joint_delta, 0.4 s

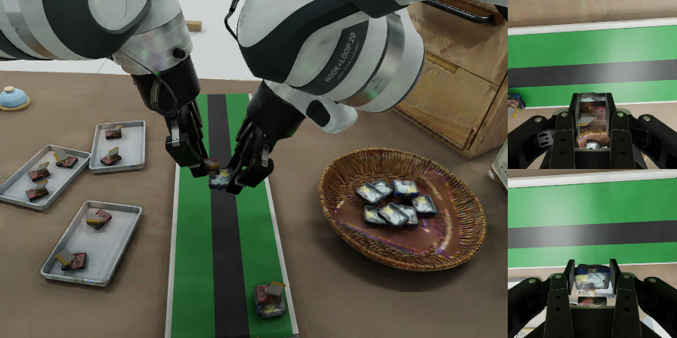R joints 7 3 25 -127 32 138 98, 452 -4 111, -2 43 -90, -100 -5 0, 42. L joints -24 -4 -11 -126 -16 130 -116, 449 48 142, 1 -24 -97, 100 4 0, 31. Camera 6 -17 516, 75 -3 -66, -1 -100 3

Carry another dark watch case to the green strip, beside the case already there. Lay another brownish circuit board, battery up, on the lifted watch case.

R499495500496501498499459 L499528484511505520483469
